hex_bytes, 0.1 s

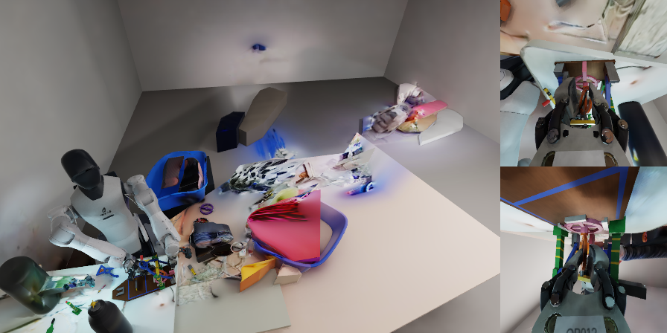R -621 1534 839, 70 71 1, -3 2 100, 7. L -502 1521 869, -15 99 -5, 35 0 -94, 20. Camera 1658, 0 62 78, 100 0 0

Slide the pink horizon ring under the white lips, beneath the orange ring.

800800800800800800FFF8048017FE800800800D63
